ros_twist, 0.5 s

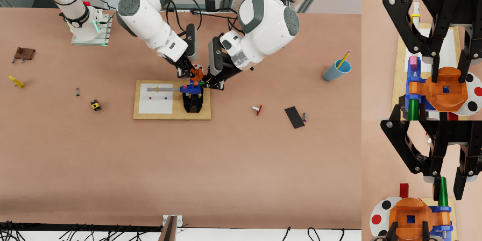R 407 65 264, 0 51 -86, 100 -1 0, 31. L 452 120 260, 0 -51 -86, -100 -1 0, 25. Camera 840 27 936, -32 0 -95, -1 100 0

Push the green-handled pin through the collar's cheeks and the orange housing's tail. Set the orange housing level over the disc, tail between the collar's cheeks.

right_twist: {linear: {x: 0.000, y: 0.000, z: 0.000}, angular: {x: 0.00, y: 0.00, z: 0.00}}
right_gripper: {position: 0.000}
left_twist: {linear: {x: 0.000, y: 0.035, z: 0.046}, angular: {x: 0.01, y: 0.01, z: 0.04}}
left_gripper: {position: 0.028}
